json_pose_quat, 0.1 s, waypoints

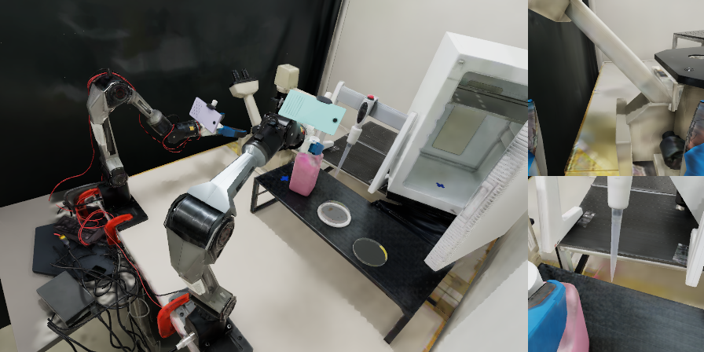R 438 -154 406, 87 24 -44, 26 -96 0, 37. L 511 297 242, 99 2 -11, 2 -100 -9, 139. Camera -225 -589 855, 59 54 -60, 73 -67 12
{"right": {"position": [0.438, -0.154, 0.406], "rotation": [0.069, -0.841, -0.114, -0.524], "gripper": 0.037}, "left": {"position": [0.511, 0.297, 0.242], "rotation": [0.039, -0.743, 0.024, -0.668], "gripper": 0.139}}

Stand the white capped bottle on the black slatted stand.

{"right": {"rotation": [0.070, -0.847, -0.116, -0.514], "gripper": 0.074}}
